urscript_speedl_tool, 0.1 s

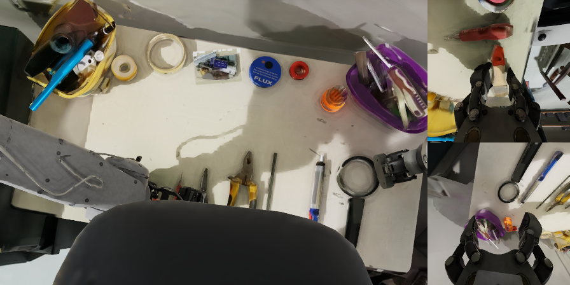R 334 896 100, -4 100 -2, -97 -4 -24, 94. L -148 1034 46, 0 100 0, -27 0 -96, 31. Camera 1047, 0 99 16, 100 0 0

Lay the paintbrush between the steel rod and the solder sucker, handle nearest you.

speedl(in_tool([0.000, 0.000, 0.000, 0.00, 0.00, 0.00]), a=5) # right
rq_move(57) # right
speedl(in_tool([0.010, 0.000, -0.051, 0.00, 0.00, 0.00]), a=5) # left
rq_move(255) # left
